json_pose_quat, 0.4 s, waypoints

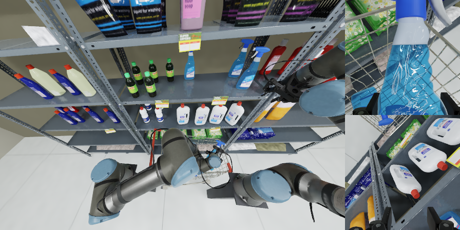R 373 -463 114, 43 -1 -90, 62 73 29, 50. L 259 -306 -482, 45 -28 -85, -53 -85 0, 78. Camera -81 -12 479, 65 11 -75, 9 -99 -7
{"right": {"position": [0.373, -0.463, 0.114], "rotation": [0.208, 0.362, 0.905, 0.078], "gripper": 0.050}, "left": {"position": [0.259, -0.306, -0.482], "rotation": [0.075, 0.924, -0.265, 0.266], "gripper": 0.078}}

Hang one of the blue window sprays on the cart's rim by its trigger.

{"right": {"rotation": [0.207, 0.367, 0.903, 0.078]}, "left": {"position": [0.257, -0.314, -0.448], "rotation": [0.149, 0.852, -0.348, 0.362], "gripper": 0.039}}
